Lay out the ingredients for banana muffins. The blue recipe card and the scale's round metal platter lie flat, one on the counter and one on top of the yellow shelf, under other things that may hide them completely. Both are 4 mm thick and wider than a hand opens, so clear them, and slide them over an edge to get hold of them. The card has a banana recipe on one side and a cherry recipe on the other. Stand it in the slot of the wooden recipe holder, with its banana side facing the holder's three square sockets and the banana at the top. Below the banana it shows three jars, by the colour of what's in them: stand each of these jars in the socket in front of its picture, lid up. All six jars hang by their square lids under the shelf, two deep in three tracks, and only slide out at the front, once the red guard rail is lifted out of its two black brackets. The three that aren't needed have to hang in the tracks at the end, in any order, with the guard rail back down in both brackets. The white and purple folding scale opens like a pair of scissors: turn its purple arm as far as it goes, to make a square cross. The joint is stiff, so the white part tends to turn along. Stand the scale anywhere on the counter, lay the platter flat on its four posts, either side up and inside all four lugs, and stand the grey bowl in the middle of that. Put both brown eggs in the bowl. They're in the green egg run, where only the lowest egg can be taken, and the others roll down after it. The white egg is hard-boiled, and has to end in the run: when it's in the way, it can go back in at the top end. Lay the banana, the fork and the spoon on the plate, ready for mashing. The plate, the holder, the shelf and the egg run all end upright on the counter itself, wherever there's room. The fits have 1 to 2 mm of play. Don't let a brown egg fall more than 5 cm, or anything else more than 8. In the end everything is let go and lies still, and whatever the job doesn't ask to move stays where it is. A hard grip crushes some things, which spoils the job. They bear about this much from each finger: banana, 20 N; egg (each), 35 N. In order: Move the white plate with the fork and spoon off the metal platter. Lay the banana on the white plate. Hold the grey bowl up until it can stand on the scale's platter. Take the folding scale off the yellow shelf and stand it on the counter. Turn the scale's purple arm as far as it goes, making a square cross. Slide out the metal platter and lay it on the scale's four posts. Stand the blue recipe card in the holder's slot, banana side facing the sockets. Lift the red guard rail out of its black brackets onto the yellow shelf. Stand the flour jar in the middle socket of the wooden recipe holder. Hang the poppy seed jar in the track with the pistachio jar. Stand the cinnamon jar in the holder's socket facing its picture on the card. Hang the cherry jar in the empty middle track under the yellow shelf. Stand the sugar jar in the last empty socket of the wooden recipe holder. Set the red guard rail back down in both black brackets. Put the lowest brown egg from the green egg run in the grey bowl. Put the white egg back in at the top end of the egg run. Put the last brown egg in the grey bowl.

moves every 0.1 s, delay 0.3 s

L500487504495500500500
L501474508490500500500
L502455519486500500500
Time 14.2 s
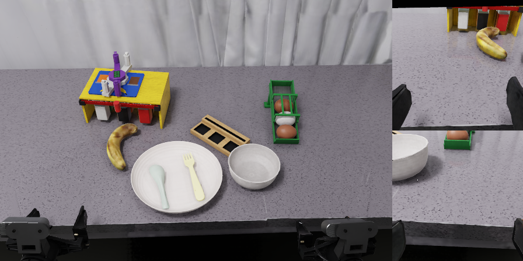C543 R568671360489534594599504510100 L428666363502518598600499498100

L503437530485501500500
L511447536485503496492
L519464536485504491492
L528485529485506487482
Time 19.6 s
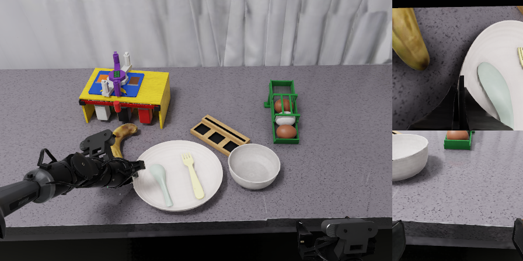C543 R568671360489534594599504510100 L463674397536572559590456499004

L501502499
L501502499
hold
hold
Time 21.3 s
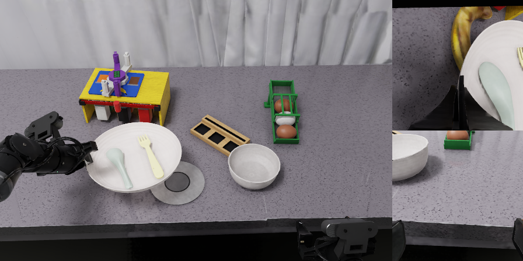C543 R568671360489534594599504510100 L438658394530573562588454512004

L475486499504497495498
L472487499504497495498
L464487499504496495498
L476489500504497494498
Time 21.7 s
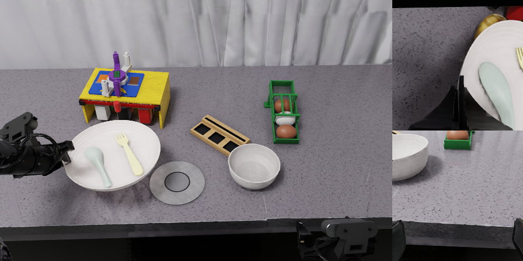C543 R568671360489534594599504510100 L425656392527572564587454516004

L477490500504497494498
L474489500504497493498
L467489500504496493498
L477488501505498493498
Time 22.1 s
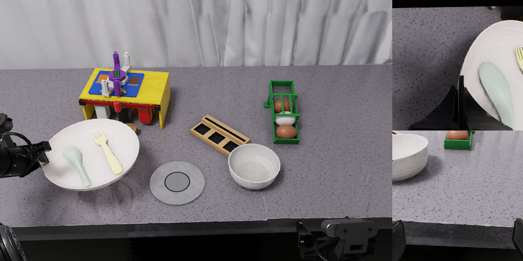C543 R568671360489534594599504510100 L414655391523572566587455519004

L478490501505498493498
L474490501506497493498
L469490501506497493498
L478489502506497494498
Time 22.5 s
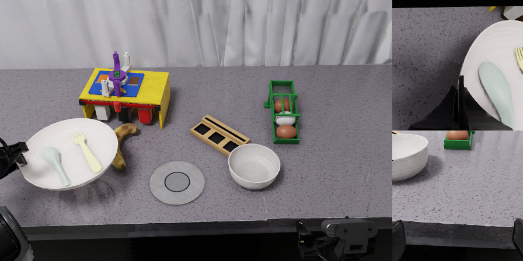C543 R568671360489534594599504510100 L401655390519572567586455524004

L480491502505498495498
L480493500505498495498
L475495499505497496498
L472495499505497496498
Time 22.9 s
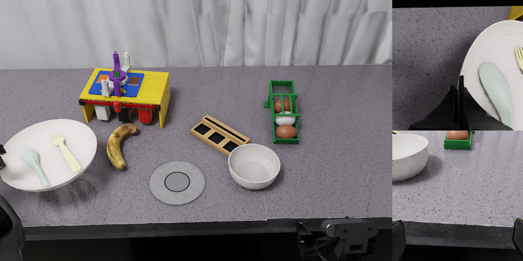C543 R568671360489534594599504510100 L389656389516571568585455528004

L472497499505496497498
L473499499504496497498
L475501499504496497498
L477499499505497498498
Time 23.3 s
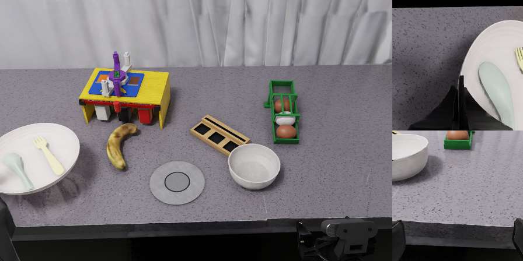C543 R568671360489534594599504510100 L379659387512572568584456532004

L482497500505497498498
L487495500505498498498
L491493501505499498498
L494492502505499497498
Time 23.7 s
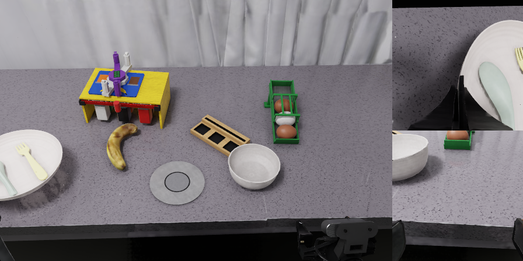C543 R568671360489534594599504510100 L368663385508574567583457537004

L496490502505499497498
L498489502505499497498
L499489502505499498498
L499489502505500498498
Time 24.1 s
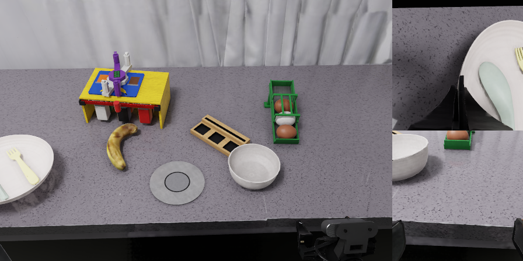C543 R568671360489534594599504510100 L362666384506575566582459539004

L499489502505500498498
L501488502506500497498
L504486503506500497498
L506485504506500497498
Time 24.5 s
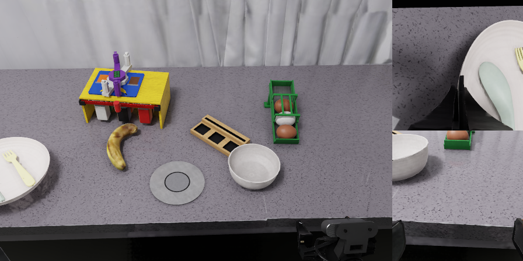C543 R568671360489534594599504510100 L360668384505575566582460540004

L507484504506500497498
L506484504506500497498
L507484505506500497498
L507485504506501497498
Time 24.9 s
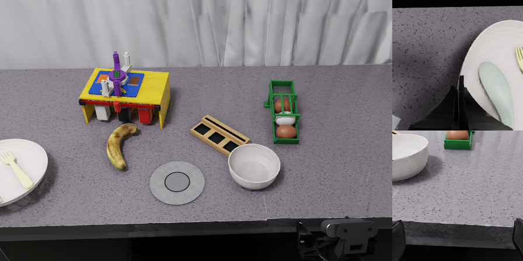C543 R568671360489534594599504510100 L359668383504575566582460541004

L507488504505501498498
L504492502503501499498
L502496501
hold
hold
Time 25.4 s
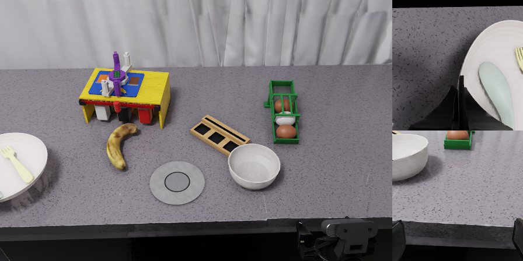C543 R568671360489534594599504510100 L360665384506572569581456539004

hold
L500503500
L501506501
L501509501
L501512500
L501515500
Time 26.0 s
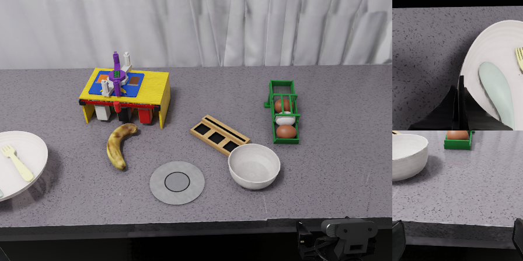C543 R568671360489534594599504510100 L361664385507572569582456538004

L501516500
L501517500
L500518500
L500518500
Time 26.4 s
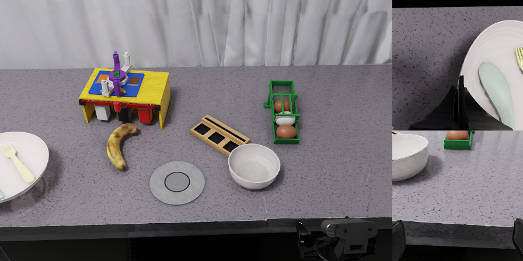C543 R568671360489534594599504510100 L361666385506571570582457537004

L501517500
L502517500
L502517499
L502517499
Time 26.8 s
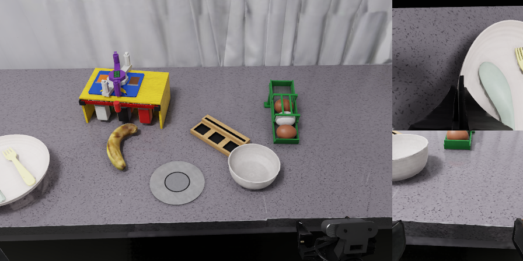C543 R568671360489534594599504510100 L360668385506571570582457537004

L502517499
L502517499
L503516499498500498498
L503513499498500497520
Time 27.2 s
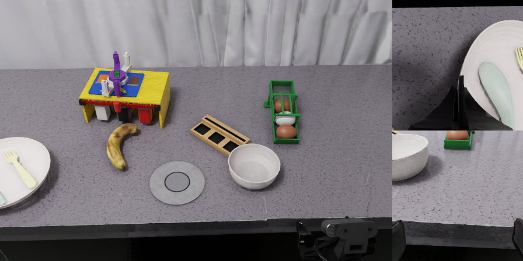C543 R568671360489534594599504510100 L360671385505571570582457538004

L503511499498500497520
L504510499498501498513
L504510499
L504511498498501498500
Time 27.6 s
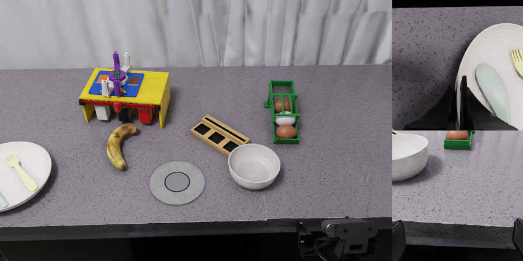C543 R568671360489534594599504510100 L360673385505571571582457538015

L504510498
L504508499
L502505499
L501503500
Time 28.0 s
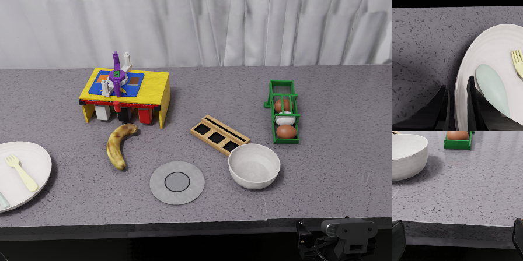C543 R568671360489534594599504510100 L360673385506571570581455538022

hold
hold
hold
hold
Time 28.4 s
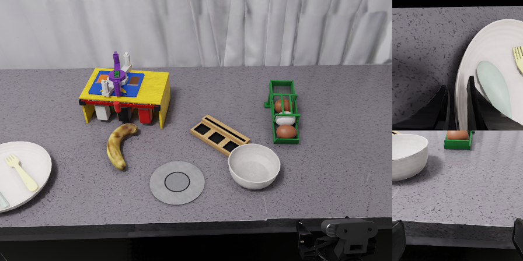C543 R568671360489534594599504510100 L361675385507571570581455538022

L499488489
L497476479
L512461487497504502500
L525450500495507505500
L534456513494509507508
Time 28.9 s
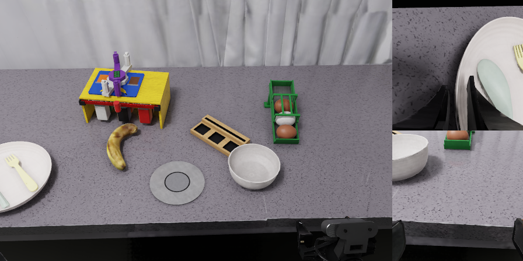C543 R568671360489534594599504510100 L361674384507572569581455538022

L537466519494510507508
L534474520494509507505
L520482514497505505500
L520485514497505505506
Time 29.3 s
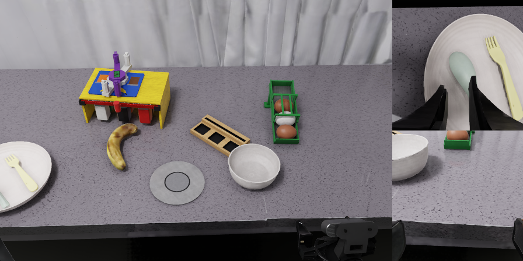C543 R568671360489534594599504510100 L369662383509576564586462533027

L523487517496506506505
L530486522495507507500
L521487517497504505500
L520490517497504505505
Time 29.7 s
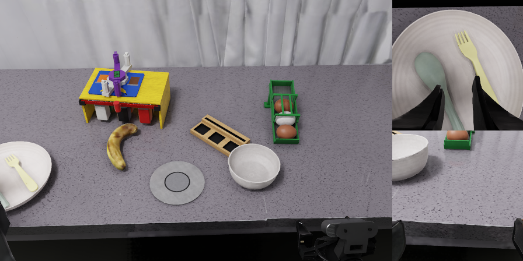C543 R568671360489534594599504510100 L379658388512580558591468526033

L523492520497505506505
L529492524496507507500
L519493519498505505500
L518494520498504506506
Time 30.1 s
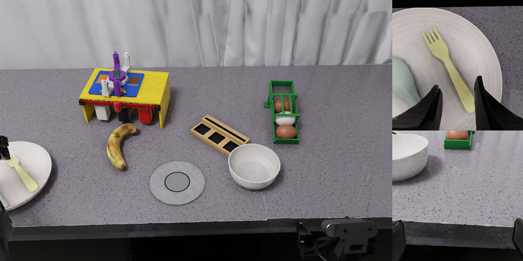C543 R568671360489534594599504510100 L390656394515585551594472518037

L521496522498505507506
L527496526497506508500
L518495522499503507500
L518495523500502507505
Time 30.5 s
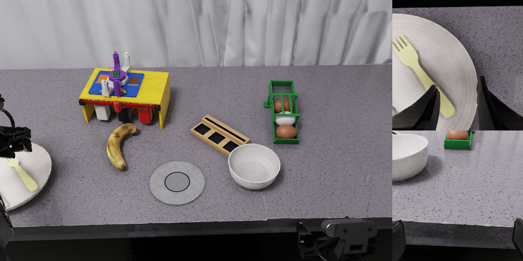C543 R568671360489534594599504510100 L401655400516588544597478509044

L521495525500503508505
L526495529500504509500
L518495524501502508500
L516495522502501507505
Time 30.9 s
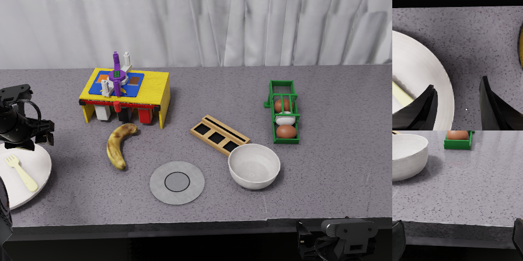C543 R568671360489534594599504510100 L412655406515591538598482502048

L517495522503501507505
L522495524503502508500
L524495524503502508500
L526497525503501508506
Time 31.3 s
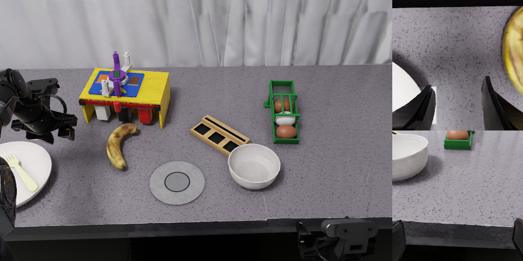C543 R568671360489534594599504510100 L421657411513593534599487497053

L526498525503500508506
L523498524504500507500
L519497522505500507500
L510494519506499506500
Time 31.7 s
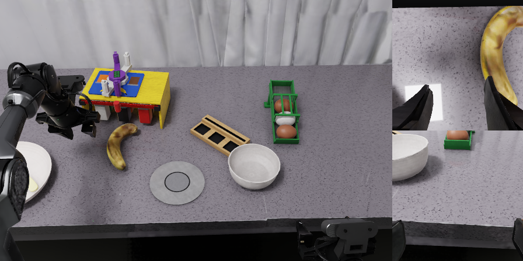C543 R568671360489534594599504510100 L433659416510595530599492492058

L506492517506498505500
L503492516506498505500
L503491515506498505500
L502491515507499505500
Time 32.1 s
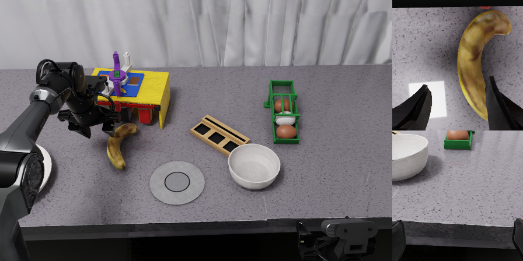C543 R568671360489534594599504510100 L440661419508596528599495491058

L500490514507499504500
L499490514507499504500
L499489515507498504500
L499489514507498504500
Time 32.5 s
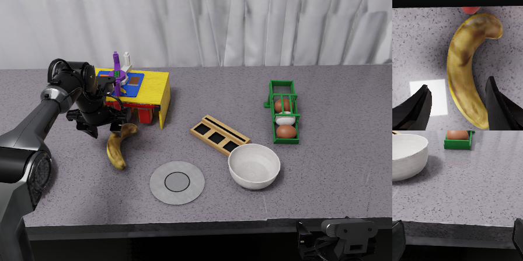C543 R568671360489534594599504510100 L444663420506596526599496491058

L497488513507498504500
L495487512508499504500
L493486512508499504500
L492486512508499504500
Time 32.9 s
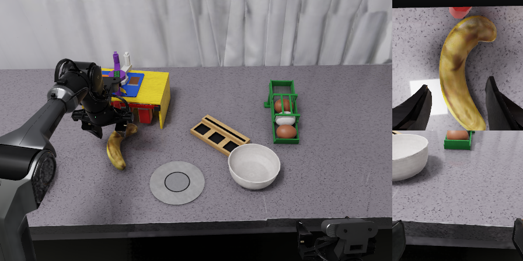C543 R568671360489534594599504510100 L447664421506597525599496491058

L491486512508498503500
L491486512508498503500
L493487511507499503500
L495489508506499502500
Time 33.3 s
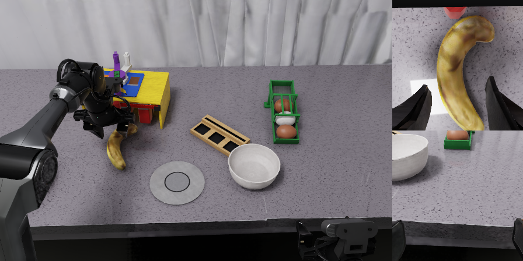C543 R568671360489534594599504510100 L447664421505597525600497491058

L497492505504500501500
L499495502
L500497501
hold
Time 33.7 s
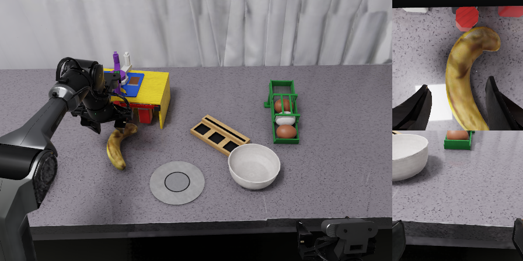C543 R568671360489534594599504510100 L445662424502595530600500491058

hold
hold
hold
L499512503
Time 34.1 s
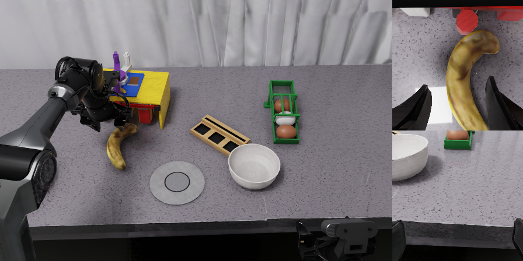C543 R568671360489534594599504510100 L445661424502595531600500491058

L499522505
L499523504
L499527503
L499528502
L498525501
L498524501
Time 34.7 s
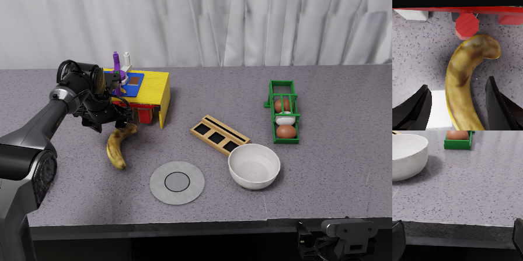C543 R568671360489534594599504510100 L445665426503594533600500491058

L499522500
L499521500
L499519499
L499518499
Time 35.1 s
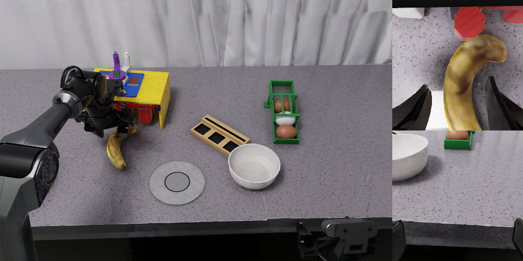C543 R568671360489534594599504510100 L445669427503594533600500491058

L499518499
L498518499
L498518499
L498515498
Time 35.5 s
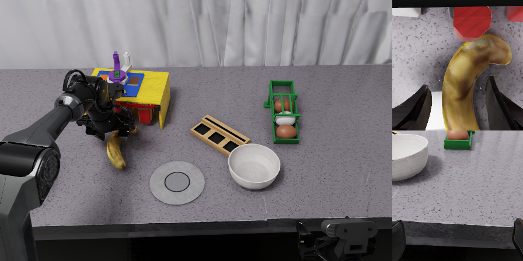C543 R568671360489534594599504510100 L445673427503594533600500491058

L498512498
L498510497498499500495
L499509497498499500495
L499509497498500500493
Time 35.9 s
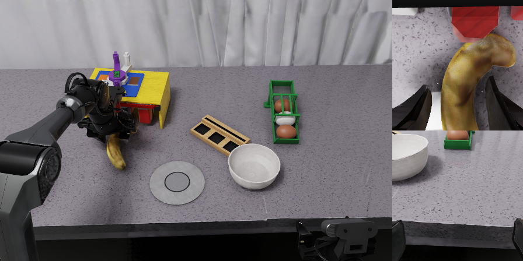C543 R568671360489534594599504510100 L446675428503594533600500491058

L498508497498500500493
L499507498498500500493
L499505498498500500493
L499503499499500500495
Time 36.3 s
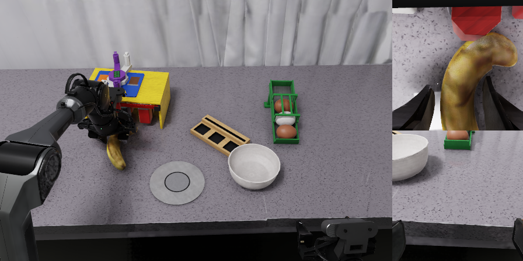C543 R568671360489534594599504510100 L445676427503594533600500491051

hold
hold
hold
hold
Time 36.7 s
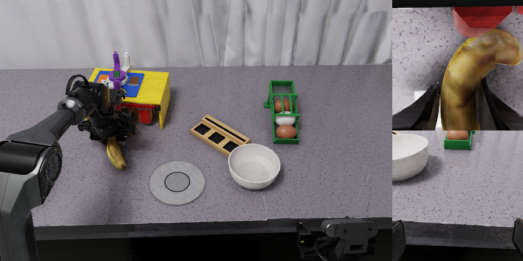C543 R568671360489534594599504510100 L445677427502595532600501491043

L501500500500500500495
L501500500500500500495
hold
hold
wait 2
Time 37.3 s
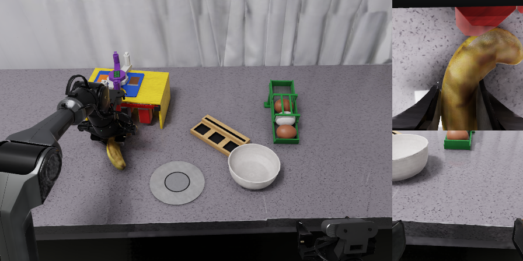C543 R568671360489534594599504510100 L445677427502595532600501491038

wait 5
L499500500500500500495
L499500500500500500495
L500500500500500500493
L500500500500500500493
L500500500500500500493
L500500500500500500493
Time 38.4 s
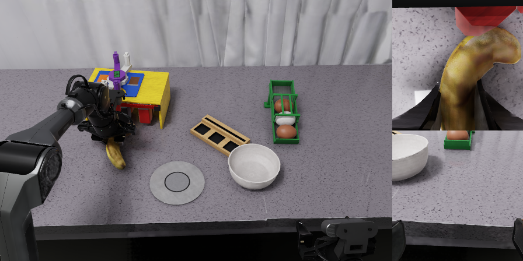C543 R568671360489534594599504510100 L445677427502595532600501491034

L500500500500500500495
L500500500500500500506
hold
hold
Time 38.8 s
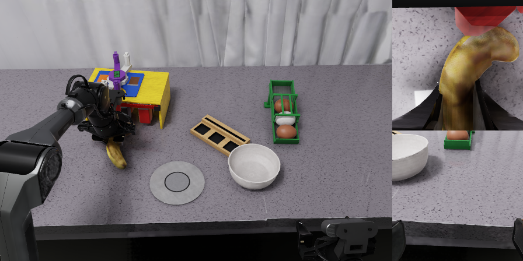C543 R568671360489534594599504510100 L445677427502595532600501491031

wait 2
L499486493
L499472485500499500500
L495469472500497500500
L492470464501495500500
L490477462502494500500
L488484460500494501500
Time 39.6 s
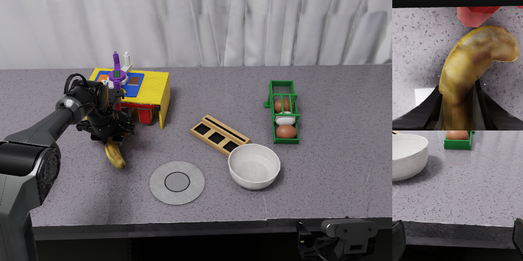C543 R568671360489534594599504510100 L445674424502595531600501491031

L487486460499494502500
L486487459499494502500
L489491470499496502500
L486493471499494501500
